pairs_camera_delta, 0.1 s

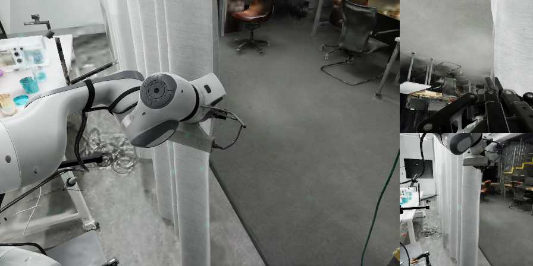R 40 -57 849, 34 6 94, -91 -24 34, 3. Camera 1027, 0 -78 -62

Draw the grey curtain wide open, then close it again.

position x=-15 y=-29 z=+36 rotation rx=+0.0 ry=-1.0 rz=+1.2 grip=-3
